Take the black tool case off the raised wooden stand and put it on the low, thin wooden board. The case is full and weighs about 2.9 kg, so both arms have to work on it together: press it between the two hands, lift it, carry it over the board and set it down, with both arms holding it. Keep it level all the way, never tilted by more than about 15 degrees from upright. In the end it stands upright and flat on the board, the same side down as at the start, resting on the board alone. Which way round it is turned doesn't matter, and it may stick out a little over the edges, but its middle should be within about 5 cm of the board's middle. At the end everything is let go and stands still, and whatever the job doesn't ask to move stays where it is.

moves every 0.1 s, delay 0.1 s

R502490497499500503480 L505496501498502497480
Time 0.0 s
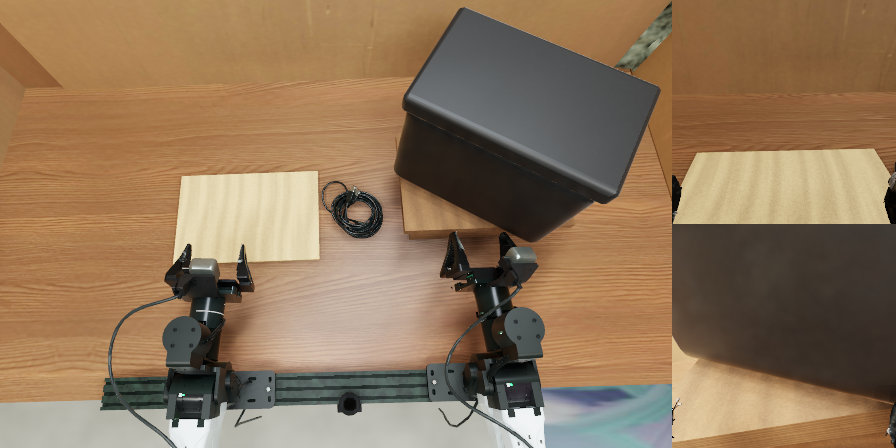C570 R560682313490503599596528509096 L442686309501508600600503499097

R504481494497500506480 L509493503496504494480
R511463488499502510470 L515485506495507491470
R514445484503503513479 L520469508497509488479
R513445484504503513491 L523460508500510487490
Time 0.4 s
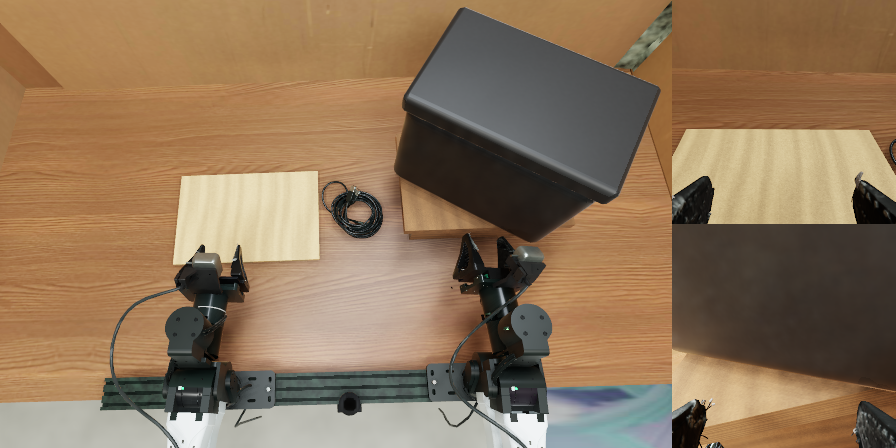C570 R565679311495512599593536500057 L444689310505519598600496496058

R512448483505504514479 L527459511499511485479
R513452481504506515480 L530459514497512483479
R510460484504505512491 L526462512498510485490
R511460484505506512479 L529460515498511484479
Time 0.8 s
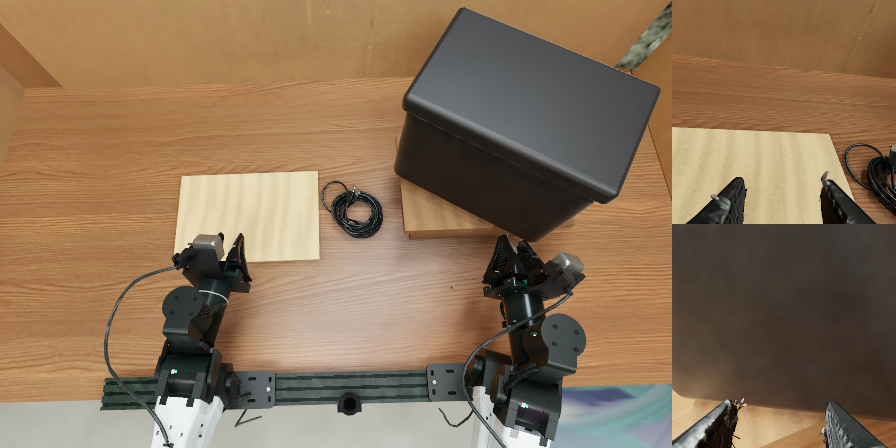C570 R571669306503511599588548492038 L450683314515525596598483490037

R513461483505509513479 L533457519497512482480
R515459483506510514473 L538455524495513480473
R514459484507510514482 L539455524495513480482
R508469488505506511500 L531461517498510483500
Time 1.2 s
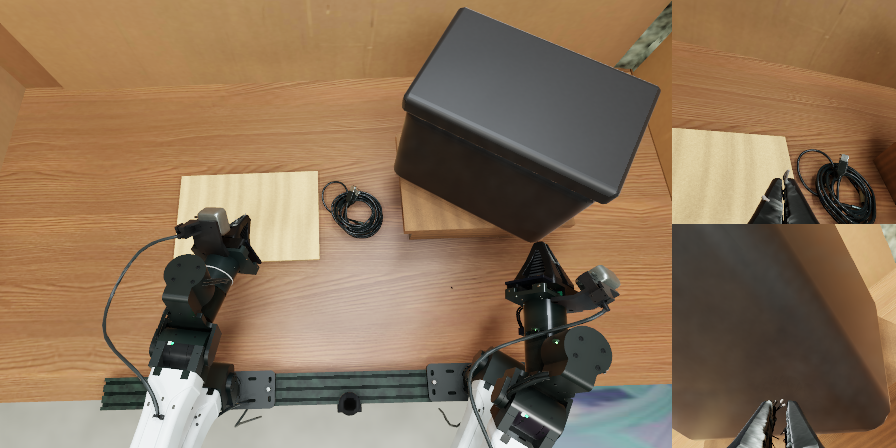C570 R580659301519511598576561478000 L459676321530532590591463483000

R505471491505505510500 L531461518498510483500
R507470492506505511500 L534461520497510483500
R507471493505506509500 L532460519498510485500
R508472495505505511500 L533463519497510484500
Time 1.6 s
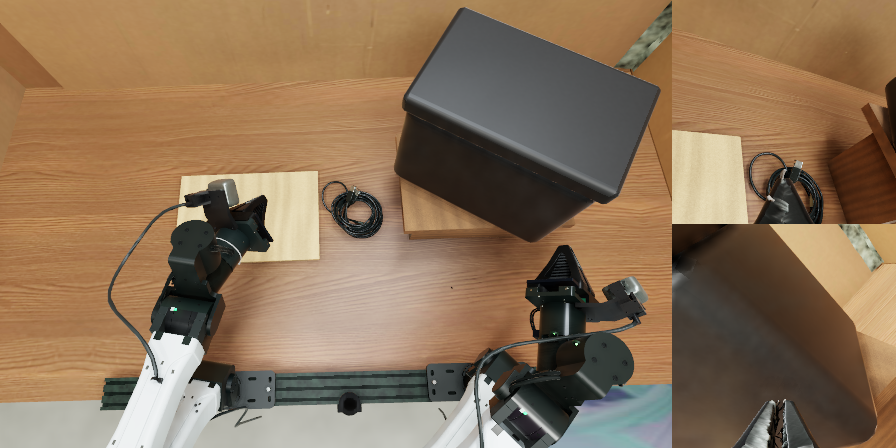C570 R584654298527511596566570473000 L466672327539534585585450481000

R510471497506504513500 L535460521497510483500
R511473497506504511500 L533462519497510485500
R509474501505500512500 L534462519497510484500
R509472505506497513500 L536461521496510483500
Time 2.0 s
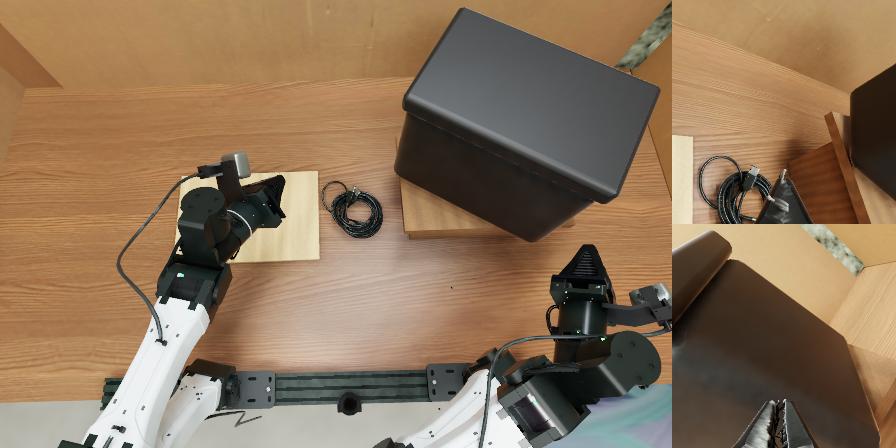C570 R590650298533513593552580470000 L475667334550535579575437480000

R508473506506497512500 L534464519497510484500
R507475509506494512500 L535464520496510484500
R508474510506493512500 L536462520496511484500
R508474510505493510500 L535463519496510485500
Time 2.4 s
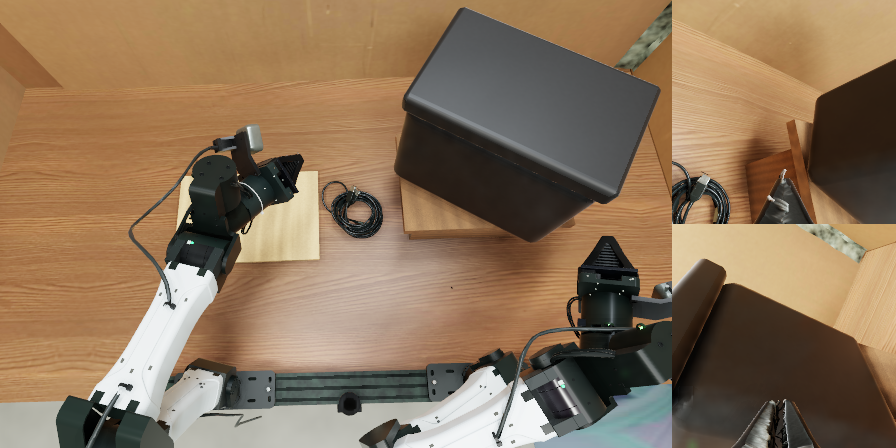C570 R596645300529516594536589474000 L485661343561533572562424481000

R506477512505491510500 L536465519496511484500
R505476513506490509500 L537464520495511483500
R505477512505490508500 L535466518495511484500
R504478513505490509500 L536465518495511484500
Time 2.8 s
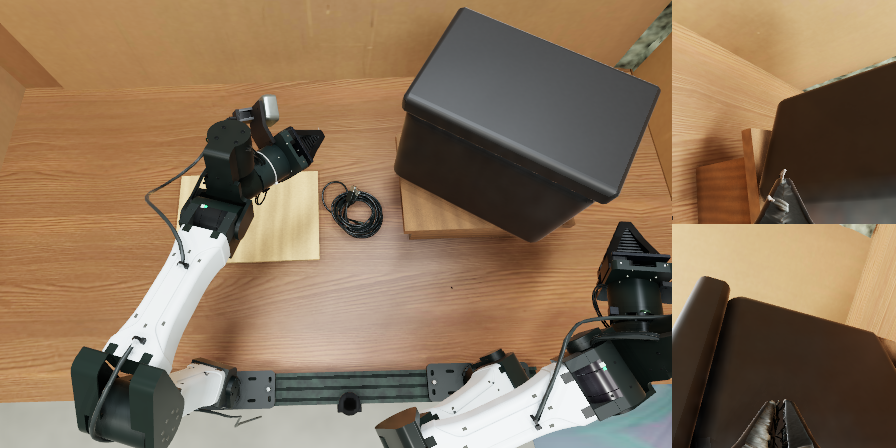C570 R600643305520518596525594478000 L493656350570529566551415484000

R504477515505489508500 L538463519495511484500
R503478514505489507500 L536465518496511485500
R502479515505488507500 L536467517495511485500
R502479517505487508500 L537467518494512484500
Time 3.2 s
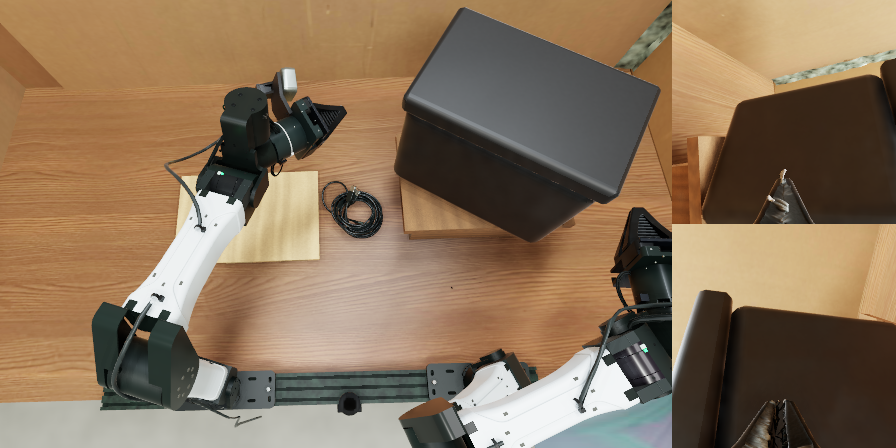C570 R605642310508518598512598481000 L503650359579523557535407488000

R500479516505488507500 L535467517494511485500
R498479518505487507500 L536469516493512485500
R498479518505487506500 L535468515494512485500
R499480517504487506500 L533470514495511486500
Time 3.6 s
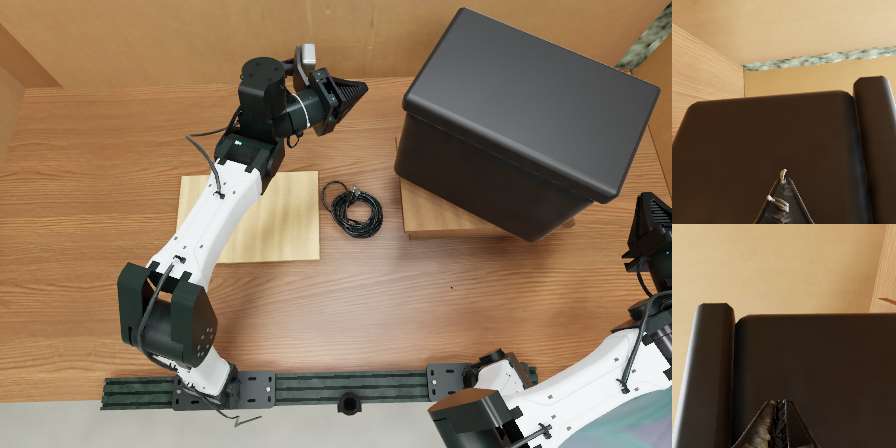C570 R608641315497516599503599484000 L511645366585516550523403493000

R496482511503490504500 L525477507496509490500
R495480510504491502500 L521478504497508491500
R495480510504492501500 L520476504498508491500
R497481510504492501500 L520477504499508492500
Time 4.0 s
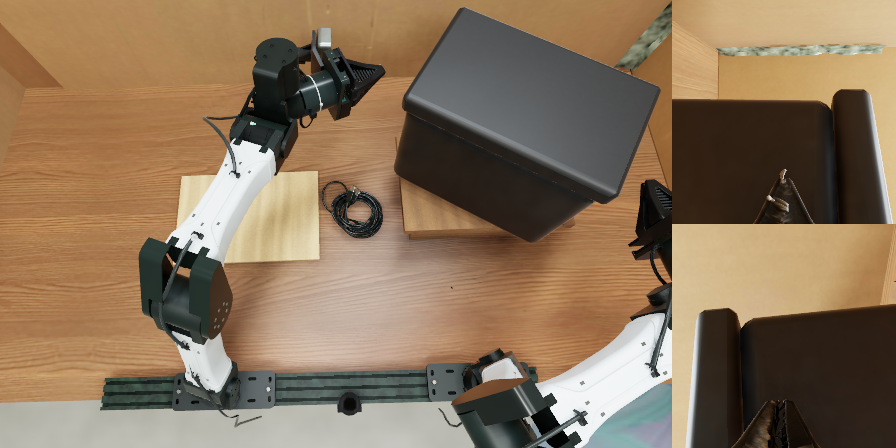C570 R609640319488514598495599485000 L518642371589511544512401499000

R497483509503493501500 L519481503499507493500
R497482507503494500500 L516482501500506494500
R495482505504495498500 L513483499501505496500
R496483504504495497500 L512483499502505496500
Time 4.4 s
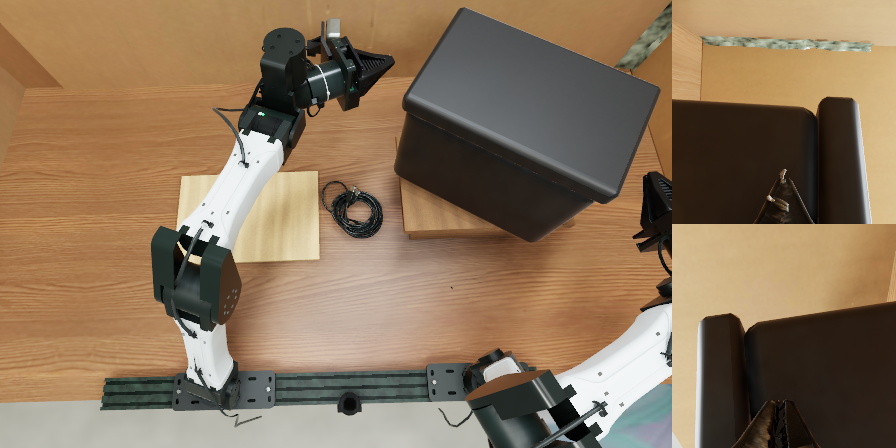C570 R610640322483513598491598485000 L521640373591507540506400503000

R496484505503495498500 L513483499502505496500
R497485506503495499500 L514485500501505496500
R497484506503495499500 L514485501501505495500
R497483504503496498500 L512485499502505496500
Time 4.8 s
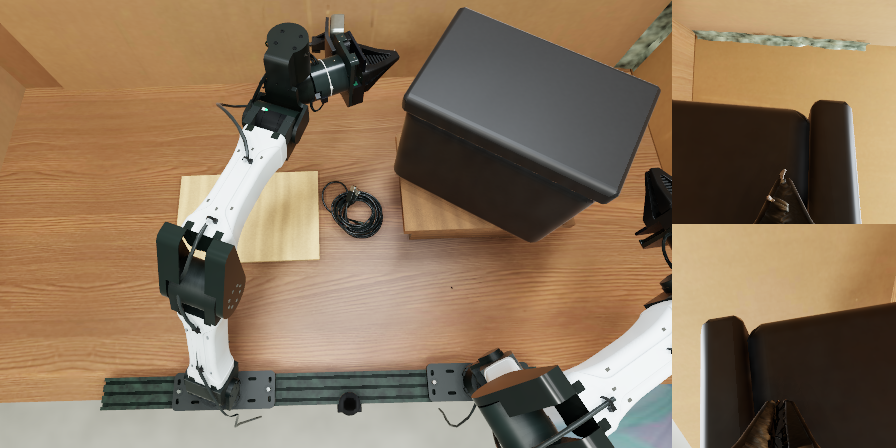C570 R611639323480512597488598486000 L523639375592505539503400505000

R496484503503496497500 L509486497503504497500
R495484502503497496500 L508486496504504498500
R495484502503497496500 L508486496504504498500
R495485502503497496500 L508486496504503498500
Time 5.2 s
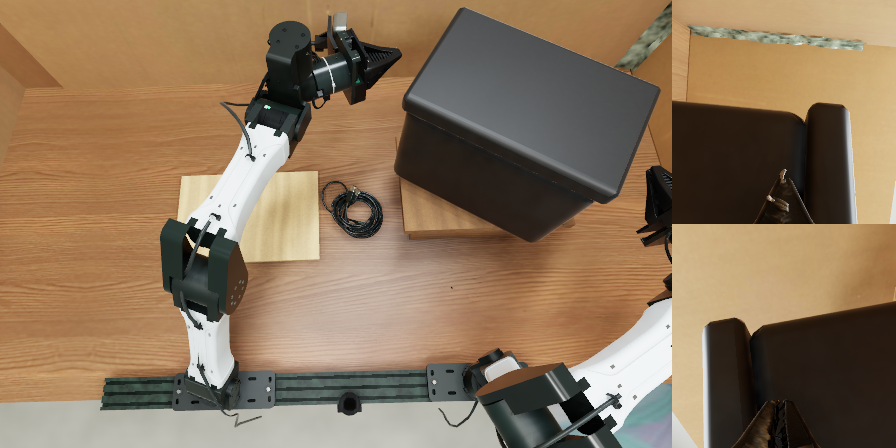C570 R611639324479511597487598486000 L524638375592504538502400506000

R495484502503497495500 L507487496504503499500
R496488501502498496500 L506490496503503499500
R498493500502499498500 L503494498
R499498500
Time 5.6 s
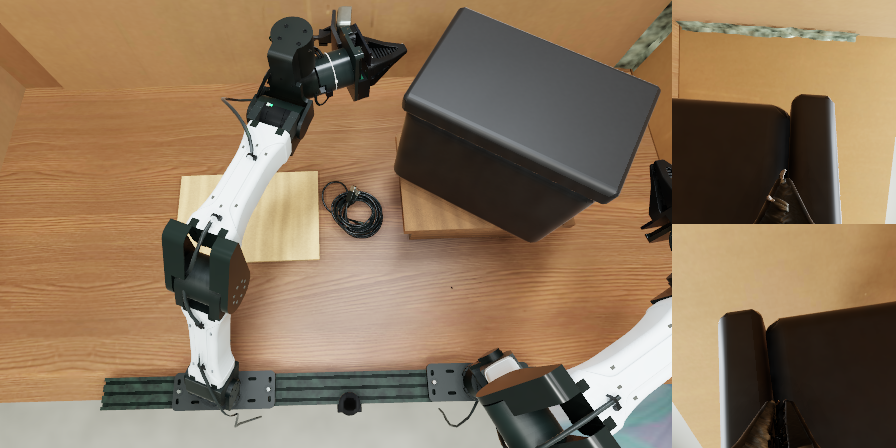C570 R610635324477510597491599488000 L525635374593502536501400503000

hold
R499502500
R499502500
R500502500
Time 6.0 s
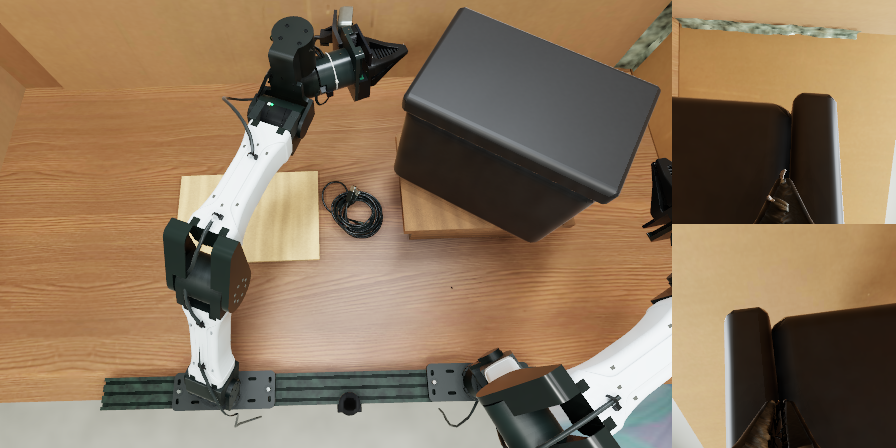C570 R610635324477509597492599489000 L526636374594502535501400503000

R500502500
R500502500
R500503500
R500503499
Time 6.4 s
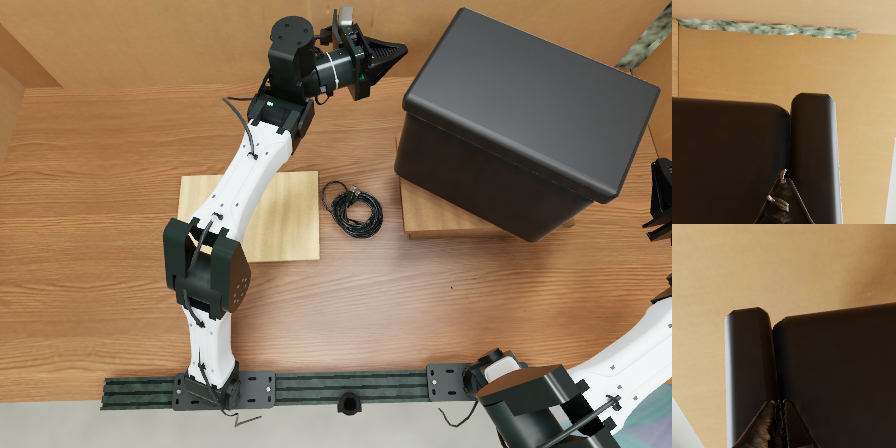C570 R610635324477509597491599489000 L526635374594502535501400503000

R500503499
hold
hold
hold
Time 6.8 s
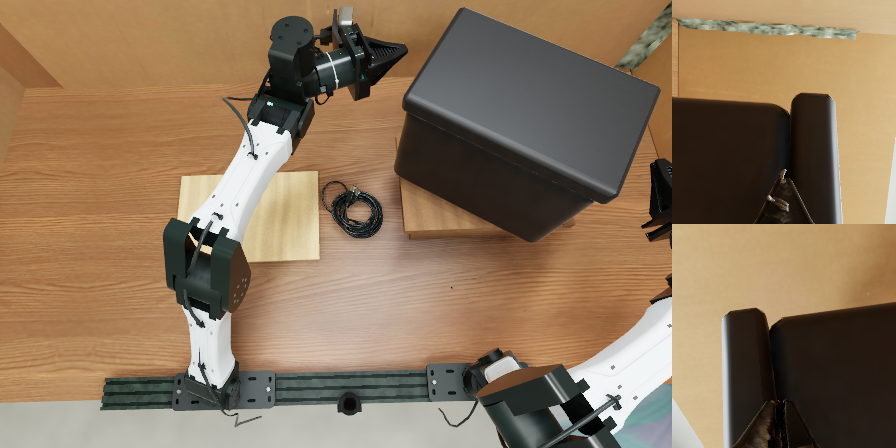C570 R610635324477509597491599489000 L526635374594502535501400503000

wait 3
R495500503 L505500496
R490502507500499499500 L511502492500499500500
R485502511 L517503488
R485503512 L519505485
R488502511 L514507488498497501500
